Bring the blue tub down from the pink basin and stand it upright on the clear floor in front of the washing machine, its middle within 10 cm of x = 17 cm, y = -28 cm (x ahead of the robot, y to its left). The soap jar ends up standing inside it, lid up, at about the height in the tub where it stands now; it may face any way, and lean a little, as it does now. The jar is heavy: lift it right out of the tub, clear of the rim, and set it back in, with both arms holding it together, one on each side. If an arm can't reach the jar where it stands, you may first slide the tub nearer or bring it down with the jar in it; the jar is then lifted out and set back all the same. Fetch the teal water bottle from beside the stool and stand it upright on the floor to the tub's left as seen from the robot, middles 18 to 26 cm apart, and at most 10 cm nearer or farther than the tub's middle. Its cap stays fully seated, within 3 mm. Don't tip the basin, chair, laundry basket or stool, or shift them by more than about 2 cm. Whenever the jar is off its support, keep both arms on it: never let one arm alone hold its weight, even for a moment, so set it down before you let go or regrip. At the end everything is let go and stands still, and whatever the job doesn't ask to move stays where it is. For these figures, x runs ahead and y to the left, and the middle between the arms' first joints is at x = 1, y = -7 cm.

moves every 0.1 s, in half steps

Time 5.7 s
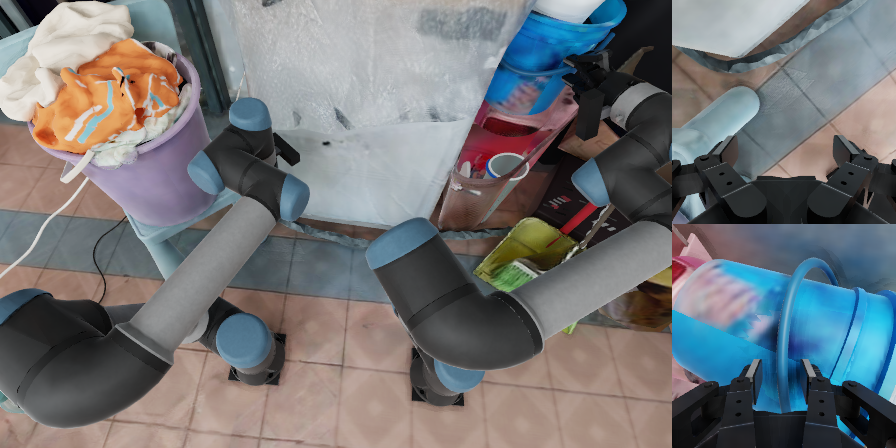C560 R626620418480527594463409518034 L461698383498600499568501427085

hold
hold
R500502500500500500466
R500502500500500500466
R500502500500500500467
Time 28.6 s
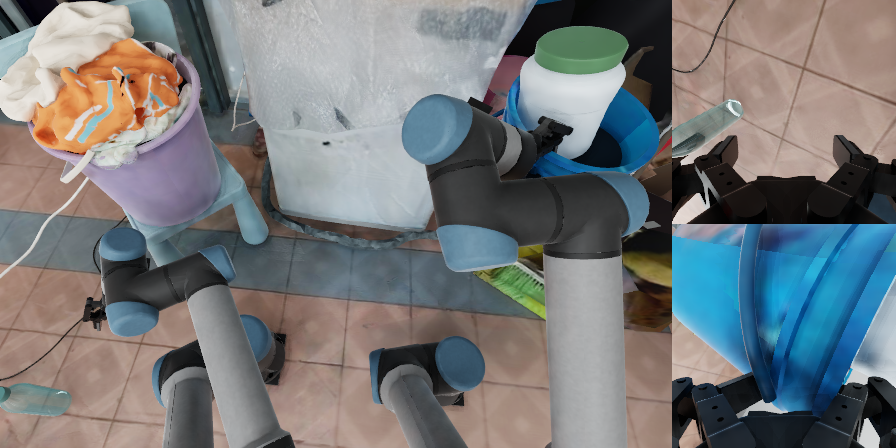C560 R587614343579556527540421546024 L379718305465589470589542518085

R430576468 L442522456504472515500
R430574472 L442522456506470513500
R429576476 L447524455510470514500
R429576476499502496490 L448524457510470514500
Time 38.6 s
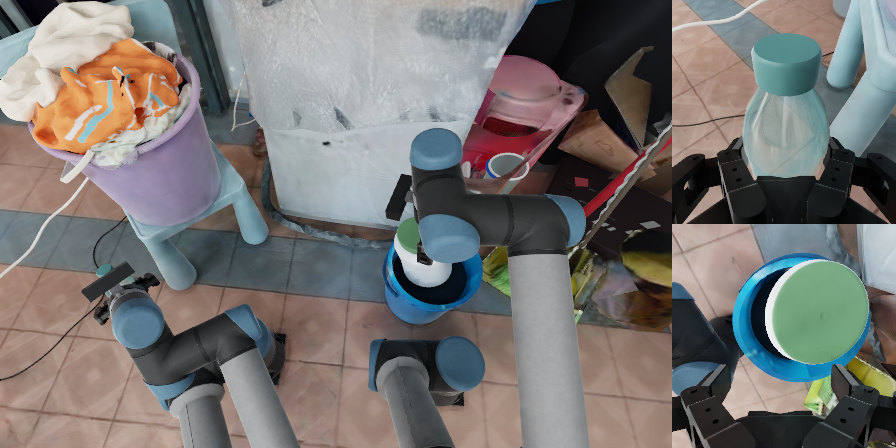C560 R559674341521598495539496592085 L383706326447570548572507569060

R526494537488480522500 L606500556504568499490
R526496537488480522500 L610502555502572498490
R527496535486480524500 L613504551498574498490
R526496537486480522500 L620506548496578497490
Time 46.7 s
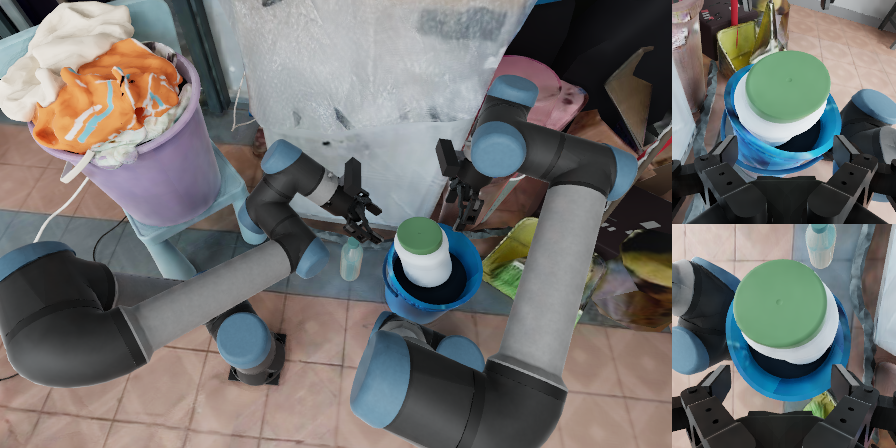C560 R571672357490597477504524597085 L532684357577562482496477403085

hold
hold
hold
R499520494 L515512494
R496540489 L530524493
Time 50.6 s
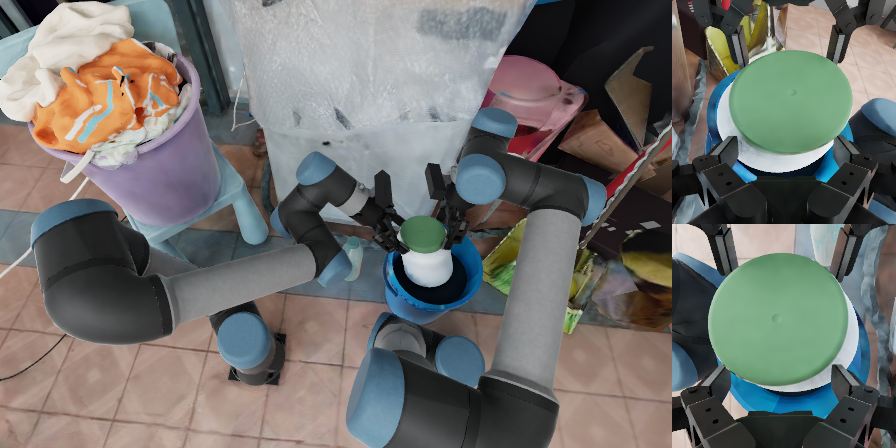C560 R569687354489596475505525597085 L548692355575563480495475403085

R526492504 L530474503497498504500
R528492505496496501500 L532474503497496506500
R528492505497496504500 L532474501
R528492505497496504500 L534476502499498504500
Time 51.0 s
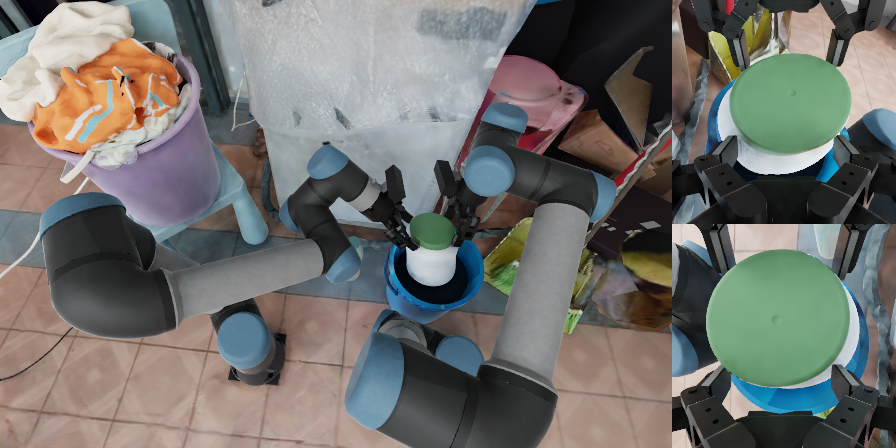C560 R574686355489596473502527596085 L553689356573565481499473404085

R528492505497496504500 L534474502499498504500
R528494505 L532476503497498504500
R526496504498496502500 L532478501497498504500
R522496504 L528480501
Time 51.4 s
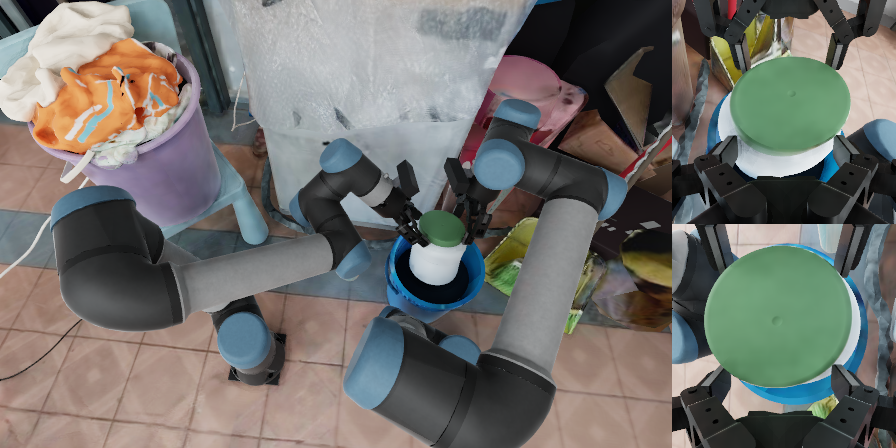C560 R579685356489595472500528596085 L558687356571568481501471404085

R518498503498496502500 L524482500500500502500
R510498502 L518484499
R508498501 L516486499500500500500
L511488498
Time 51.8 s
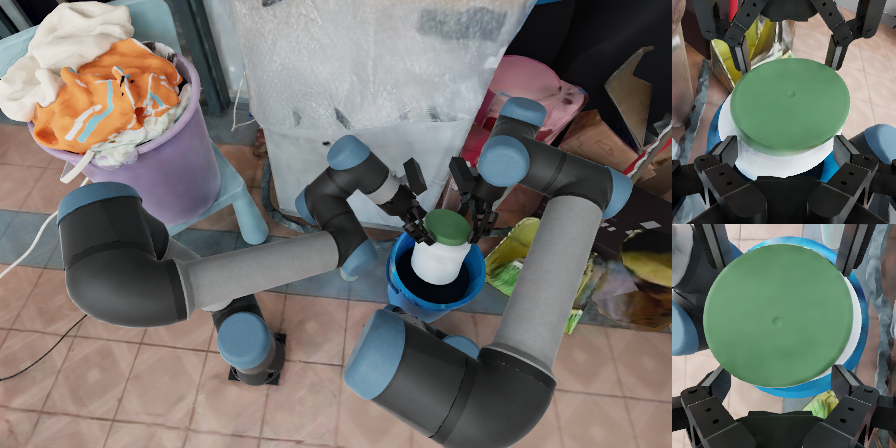C560 R582685356489595471498529596085 L561686357570569481502471404085

L508490499
L504492499
L504490499
L504490499
L504492499
L504490499
L504490499
L504492499
L504492499
L504490499
R496500499 L504492499
R496500499 L504492499
R496500499 L504490499
R496500499 L505490497
R496496499 L505488497
R494494499 L505486497
R494488497 L503480494
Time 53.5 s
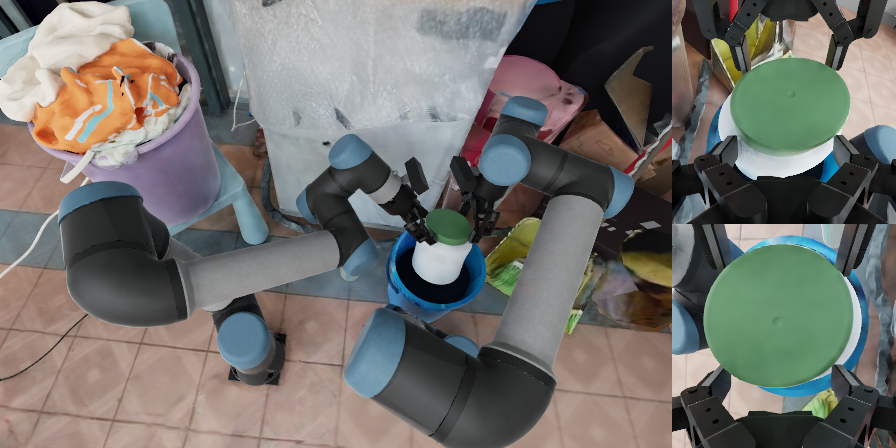C560 R582684356489595471498529596085 L561685357570569481503471404085

R495486495 L503476492
R493480493 L503470492
R495480493 L503470492
R495484495 L503474494
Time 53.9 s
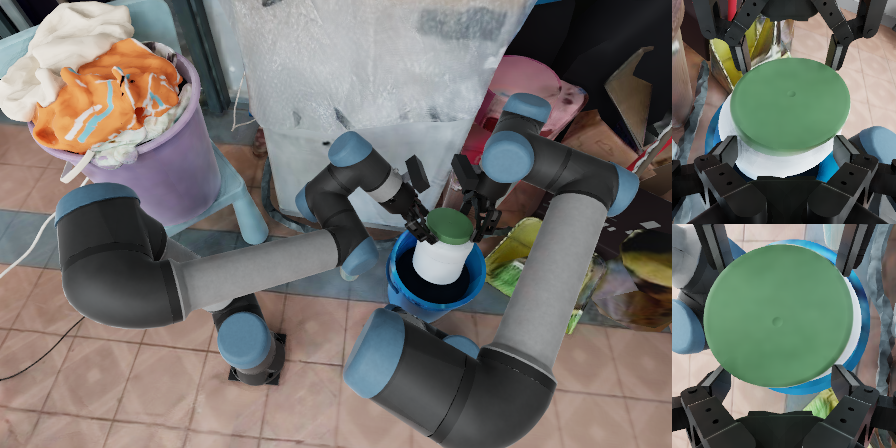C560 R582681355489595471498529596085 L561682356570569481503471404085

R494492497 L505482495
R494496499 L505486497
R496496499 L505486497
R494496499 L504486499
R494496499 L504486499
R494498501 L504488499
R494498501 L504488499
R494498499 L504488499
R494498499 L505488497
R494498499 L505488497
R494498499 L504488499
R494498499 L504488499
R494492499 L503482496
R494486499 L503476496
R494476497 L503466494
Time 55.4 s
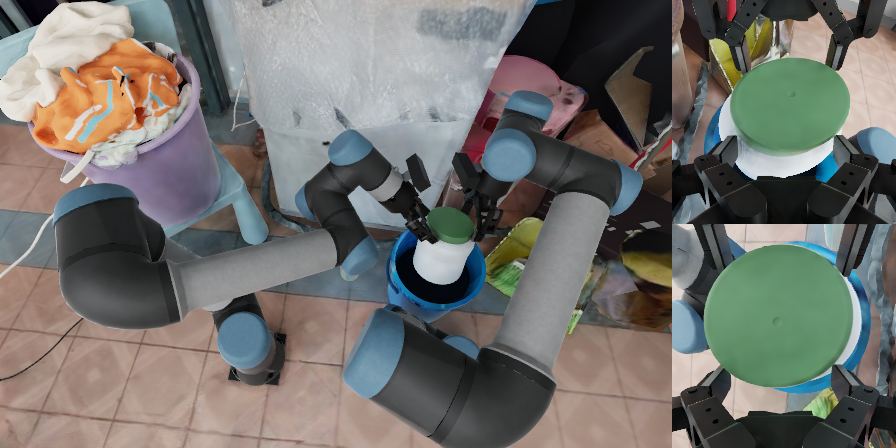C560 R582679355489595471498529596085 L561681355570569481503471404085

R494470497 L503460494
R493466495 L501456492
R493466495 L501456492
R495468495 L501458492
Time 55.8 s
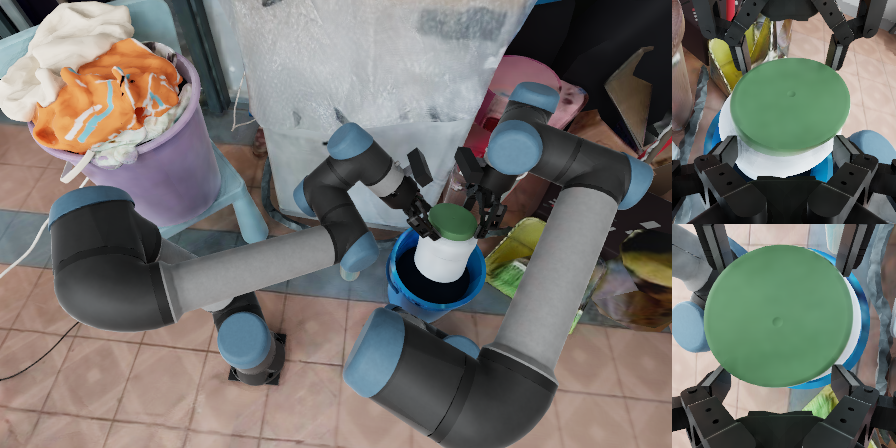C560 R581674354489595471498529596085 L561675354570569481503471404085

R494468497 L503456494
R494468499 L503456496
R494466499 L503456496
R494466499 L503456496
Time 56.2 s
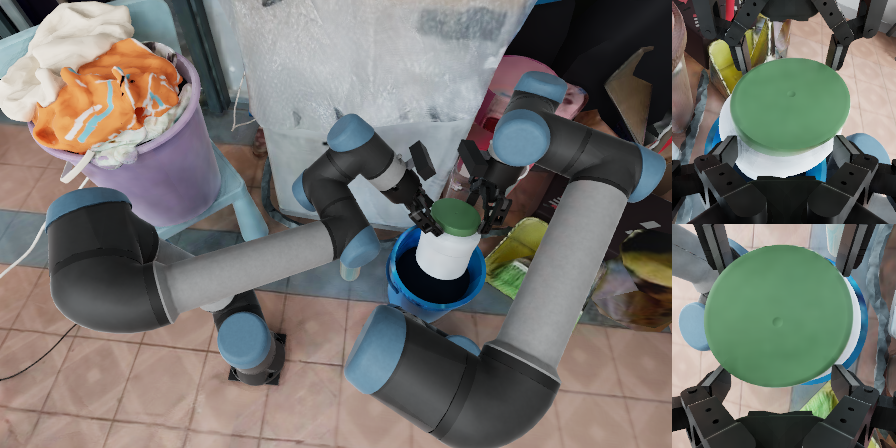C560 R581668353489595471498529596085 L560670354570569481503471404085

R494466499 L502456498
R496468501 L502456498
R496468501 L502456498
R496468501 L502456498
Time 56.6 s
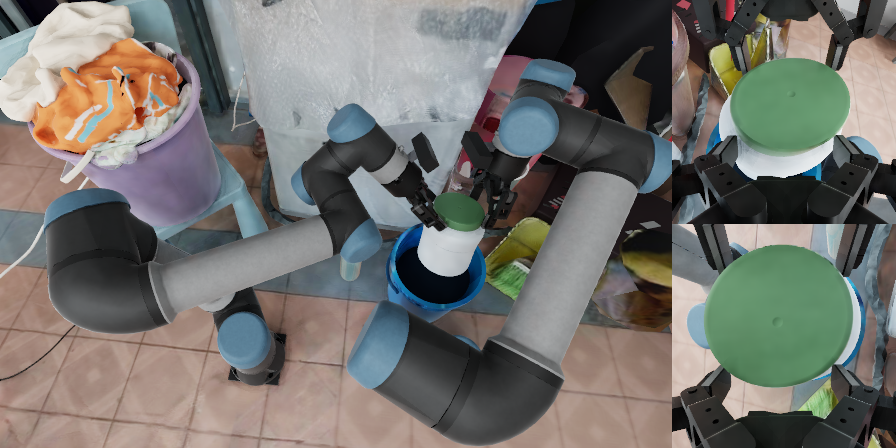C560 R581663353489595471498529596085 L560664354570569481503471404085

R496466501 L502456498
R496466501 L502456498
R494468501 L502456498
R494468499 L502456498
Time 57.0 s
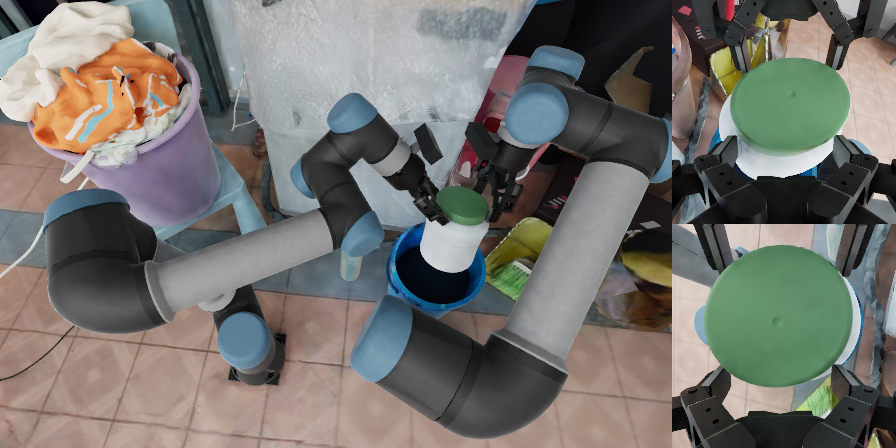C560 R581657353489595471498529596085 L561658354570569481503471404085

R494468501 L502456498
R496472501 L502460498
R496478501 L502468498
R494488499 L503478496
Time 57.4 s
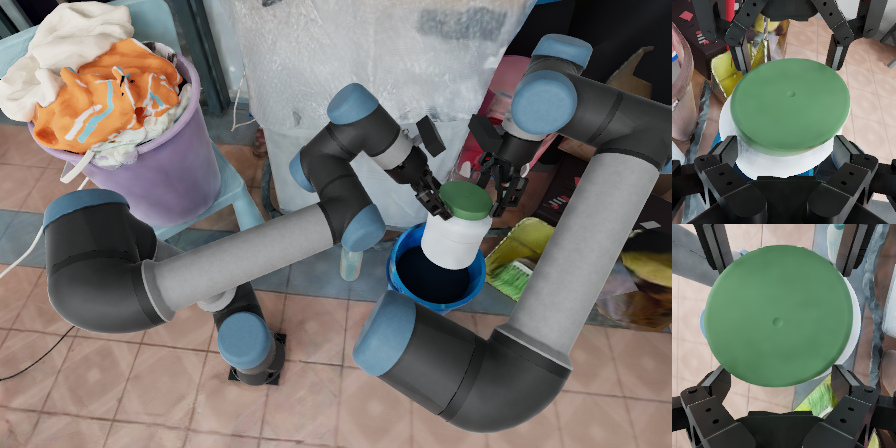C560 R581653353489595471498529596085 L561654354570569481503471404085

R494494501 L503484496
R494498501 L503488496
R494498501 L503488496
R494498499 L503488496
R496498499 L503488496
R496498501 L503488496
R494500501 L503488496
R494500501 L503488496
R494498499 L503488496
R496498499 L503488496
R496498499 L503488496
R496498501 L503488496
R494498501 L503488496
R494498501 L503488496
R496504499 L503494496
R496510499 L503500496
R496520499 L503510496
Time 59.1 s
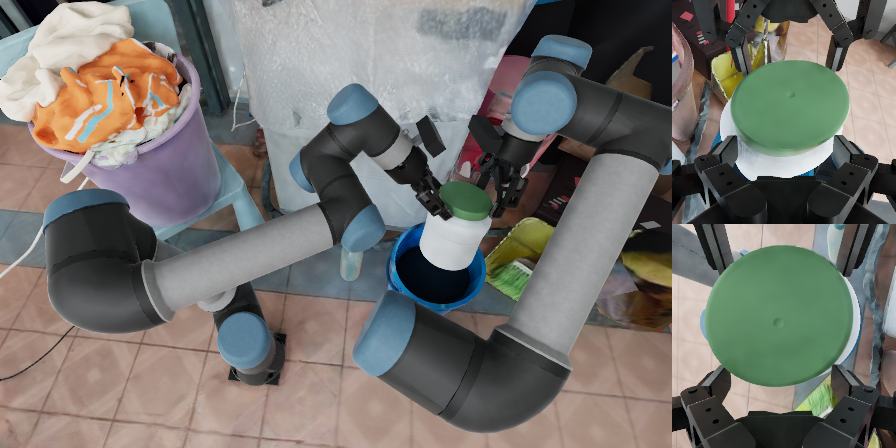C560 R581654353489595471498529596085 L561655354570569481503471404085

R496526499 L503518496
R496532499 L503522494
R496532499 L503524494
R496532499 L503524494
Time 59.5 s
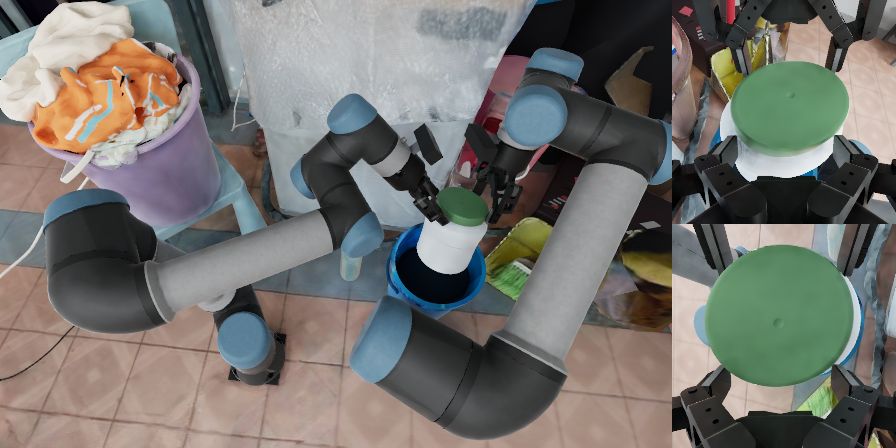C560 R581659353489595471498529596085 L561660354570569481503471404085

R496532499 L503524494
R496532499 L503524494
R496532499 L503526494
R496532499 L505526495
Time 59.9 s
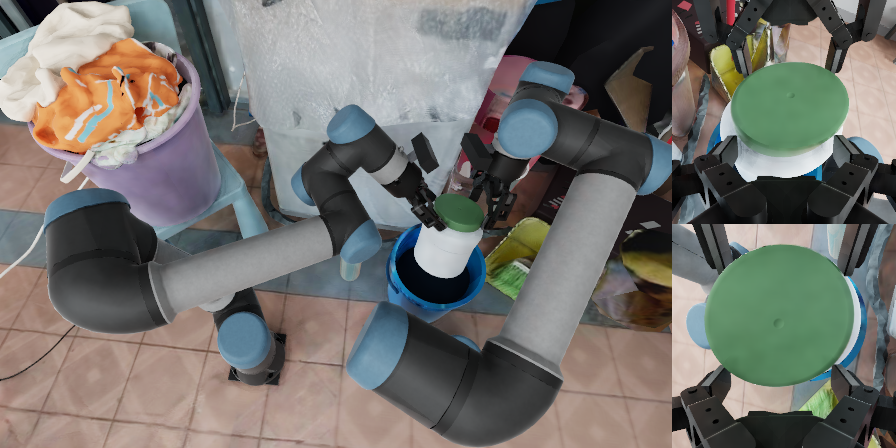C560 R581665353489595471498529596085 L561666354570569481503471404085

R498532500 L505526495
R498530498 L505526493
R496530497 L503526492
R496532499 L503526494
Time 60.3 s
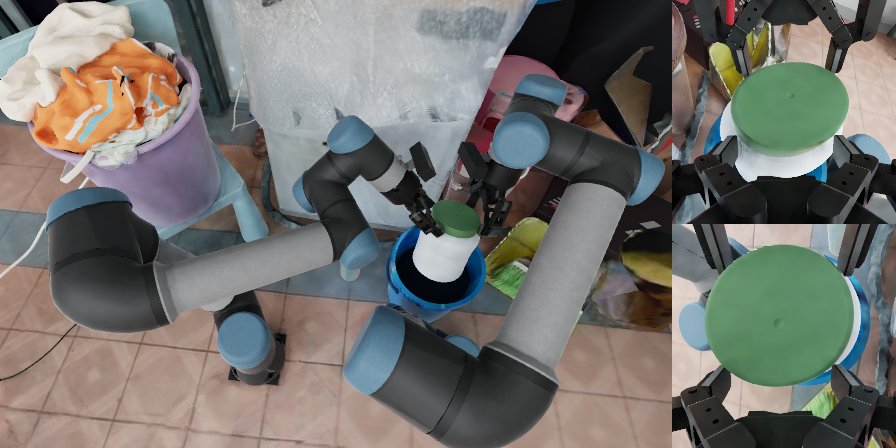C560 R582671353489595471498529596085 L561671354570569481503471404085

R496532499 L503526494
R496532499 L505526495
R496532499 L505526495
R498532500 L505526495
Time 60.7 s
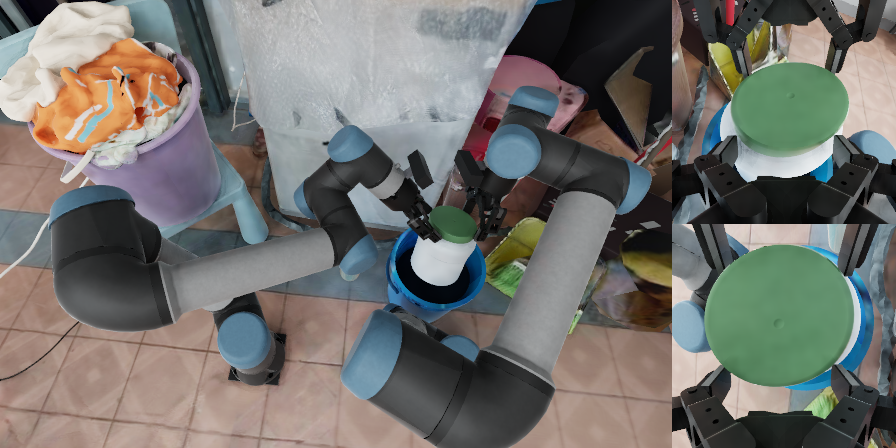C560 R582677353489595471498529596085 L561677354570569481503471404085

R496532499 L503526494
R492524499 L499522494
R486520498504500501500 L493518493503502496500
R478512496 L485514491503502494500
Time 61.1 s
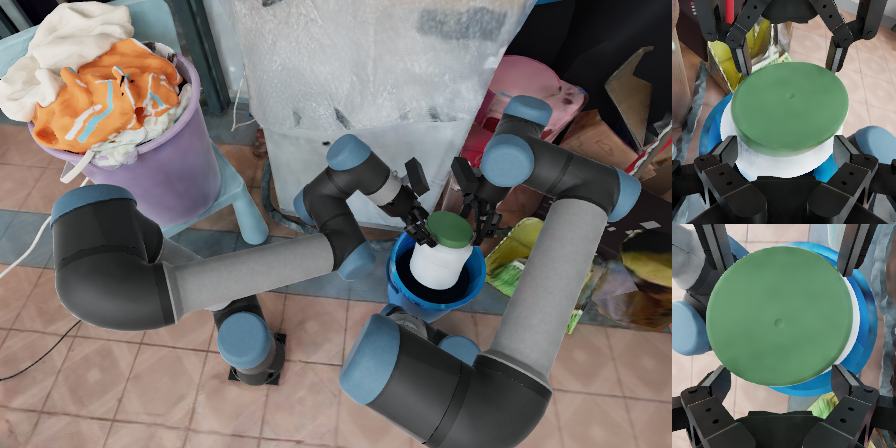C560 R581681352489595471498529596085 L560682353570569482502472404085

R472512495504502501500 L479512492503504494500
R466510496502504500500 L473512491503504492500
R464510496504506499500 L469512493503504492500
R462512496504506499500 L467516492504504490500
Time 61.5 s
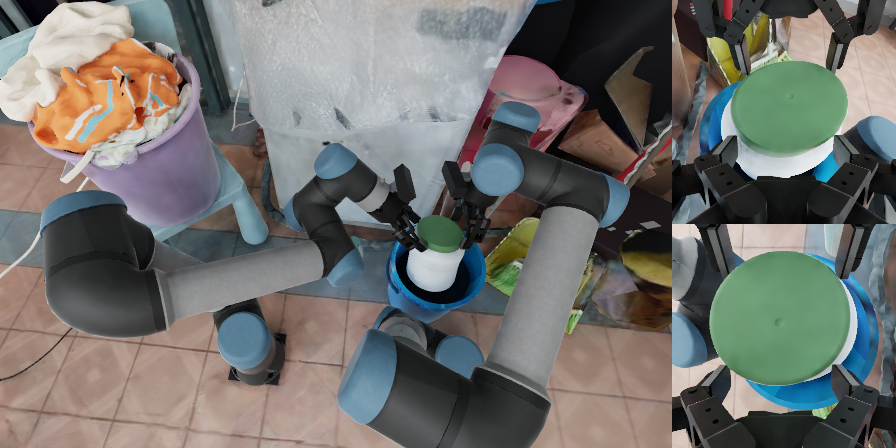C560 R576683351489596473501527596085 L555685352572567482500474403085

R464512496504504501500 L469516493501504492500
R464514494502504500500 L469518493503504492500
R464512494504504501500 L469518493503504492500
R466514494 L471518493503504492500
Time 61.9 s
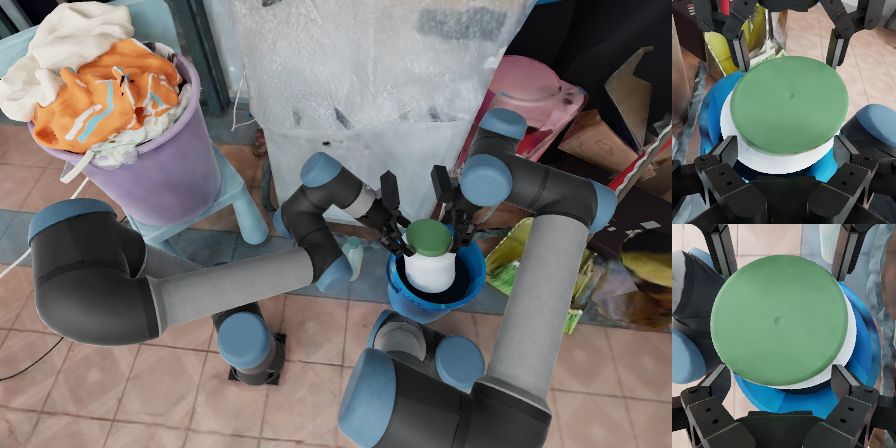C560 R570685350489596476504525597085 L549689351575564482497476403085

R470512497504504501500 L475516494501504494500
R478512498 L481512495501502496500
R484510499 L486510498503502496500
R490506500 L492504497
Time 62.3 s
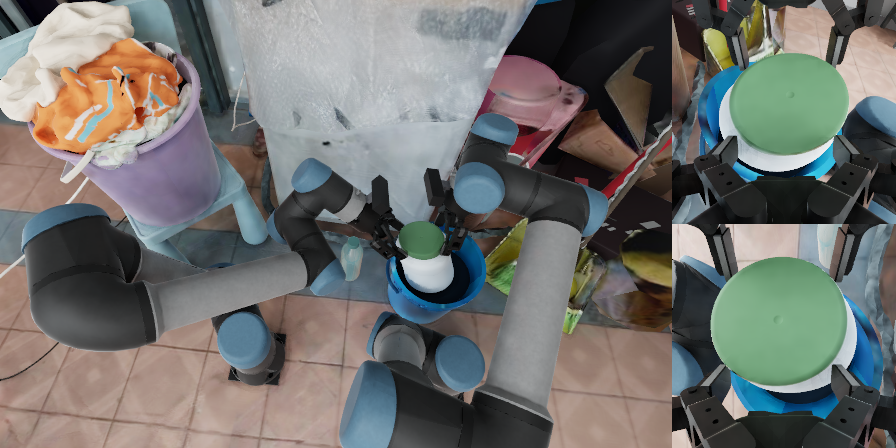C560 R566687350489597477505524597085 L546692351576562482495477403085

R494504501 L496502497
R496502499
R496502499
R496502499
R496502499
R496502499
R496502499
R496502499
R496502499
R496502499
R496502499
R496502499
R498502500 L498500498
R500504500 L496502497
R504504501 L490502498
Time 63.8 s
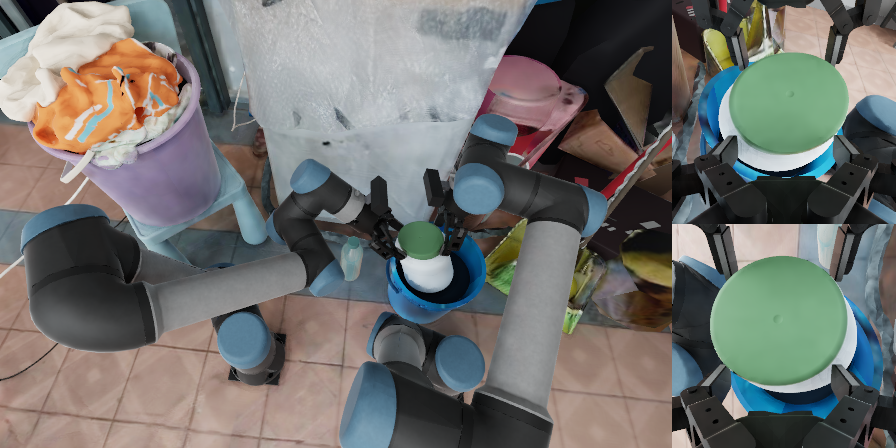C560 R567687350489597477505524597085 L546692351576562482495477403085

R508504499 L486502500
R515476505 L463488504
R521450510 L444474509
R526424516 L425458514
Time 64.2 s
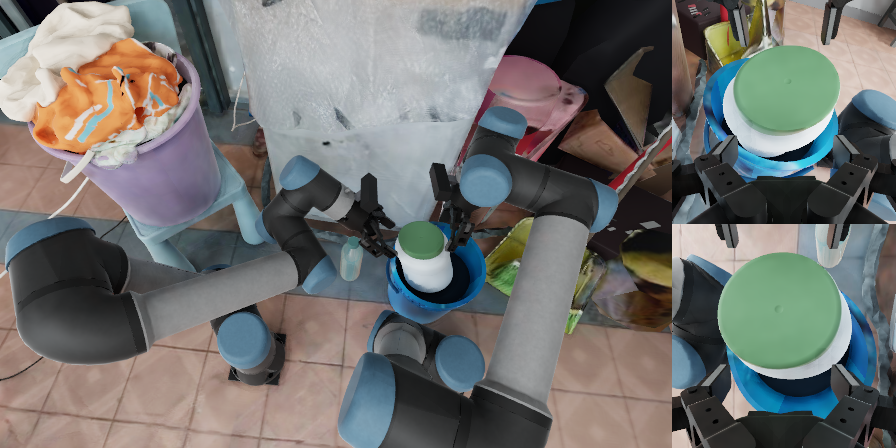C560 R569682351489597477505524597085 L539689352576562481495477403085

R530418517 L420452517
R529418519 L420452517
R528424517 L427454514
R516456511 L456470509
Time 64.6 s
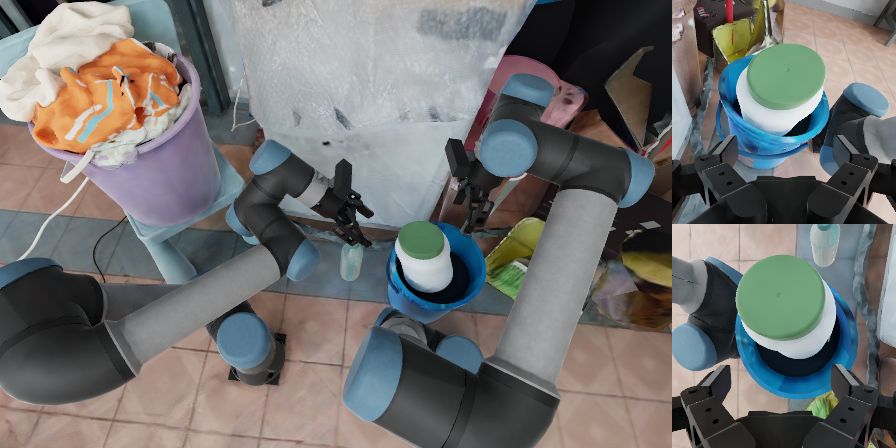C560 R574668354488597477505524597085 L526682354576562481495477403085

R508480503 L481484505
hold
hold
hold
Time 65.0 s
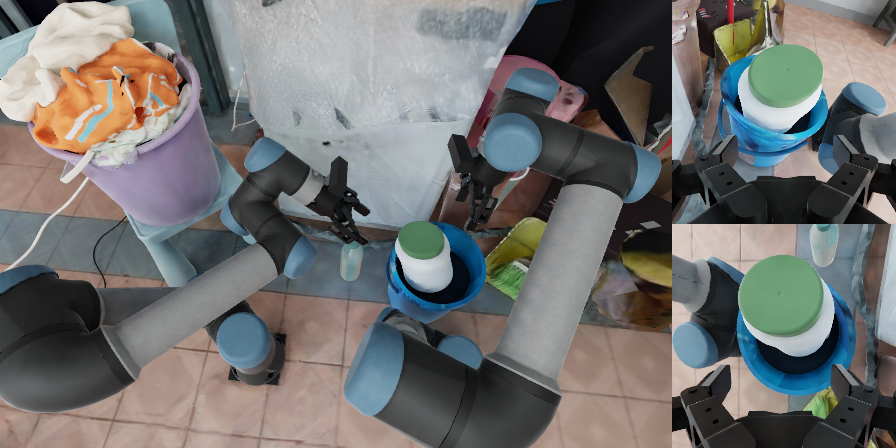C560 R574667354488597477505524597085 L524681354576562481495477403085

hold
hold
hold
hold
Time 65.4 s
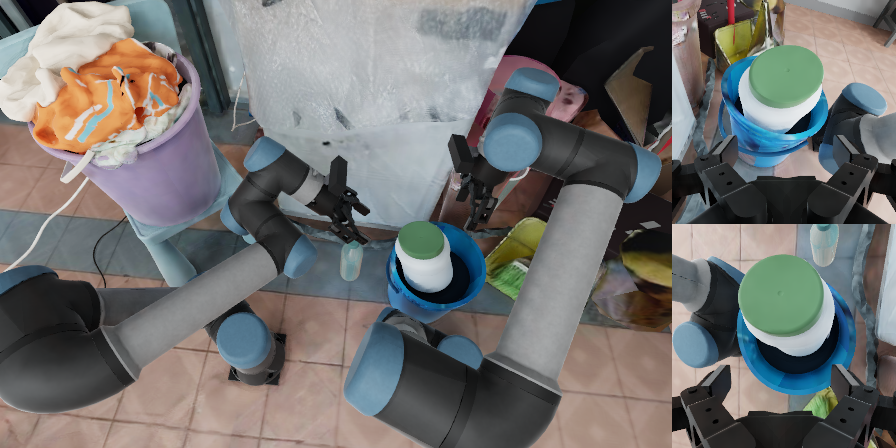C560 R574666354489597477505524597085 L524681355576562481495477403085

hold
hold
hold
hold
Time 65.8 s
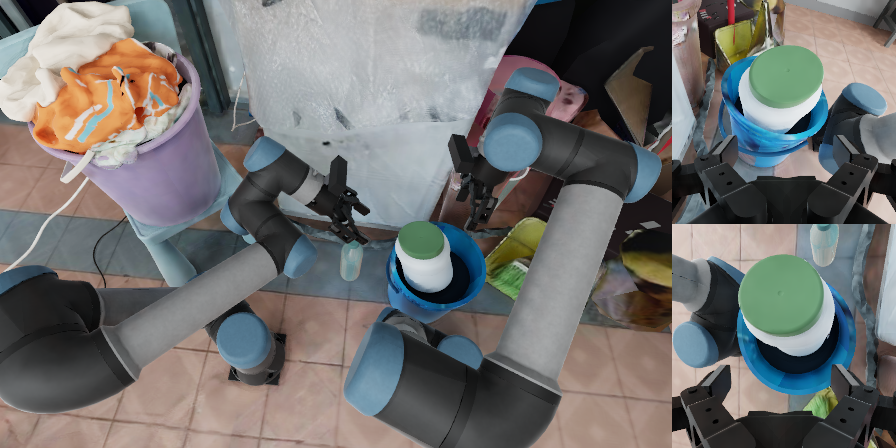C560 R574666354489597477505524597085 L524681355576562481495477403085

done
